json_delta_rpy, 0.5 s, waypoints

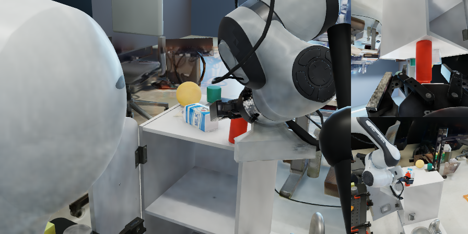R 619 97 59, 63 60 -49, -69 73 0, 80. Camera -92 -243 341, 77 54 -35, 58 -82 0

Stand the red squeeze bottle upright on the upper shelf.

{"arm": {"grip": 0.31}}
